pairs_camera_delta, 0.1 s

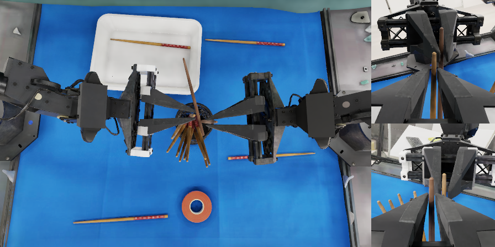R 47 -3 418, -100 7 -3, -7 -100 -2, 5. L 6 -15 424, 100 7 0, -7 100 2, 6. Camera 665, 2 -21 -98

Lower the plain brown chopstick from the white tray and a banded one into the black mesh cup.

R: position x=+4 y=+1 z=+5 rotation rx=+0.5 ry=+0.5 rz=-0.1 grip=+14 | L: position x=-4 y=+4 z=+6 rotation rx=+0.0 ry=-0.8 rz=+0.7 grip=+13
